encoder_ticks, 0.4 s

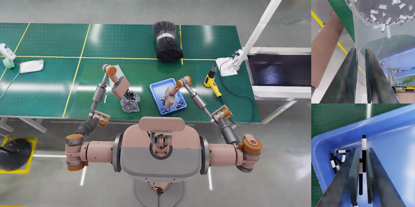R joints 149 -92 -135 -55 54 91 -54, 496 -24 69, -2 33 -94, 100 6 0, 7. L joints -127 -86 112 -87 -52 119 -112, 481 236 172, -26 -40 -88, 93 -36 -10, 8. Camera -189 6 1354, 47 3 -88, 3 -100 -1
3748,1000,509,1427,2658,3079,1435,7,605,1072,3320,1055,1460,3405,774,8

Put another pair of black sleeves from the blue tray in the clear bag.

3742,982,546,1395,2653,3067,1528,1,605,1072,3320,1055,1460,3405,774,3
